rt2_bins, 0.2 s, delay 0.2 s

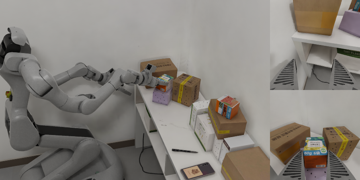R 661 -20 154, 81 30 -50, 34 -94 -1, 76. L 517 220 -12, 77 -2 -63, -2 -100 0, 119. Base. Camera -287 -1488 1275, 38 73 -56, 89 -46 0

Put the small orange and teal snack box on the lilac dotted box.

0 128 128 128 128 128 128 45 128 128 128 128 128 128 2 128 128 128
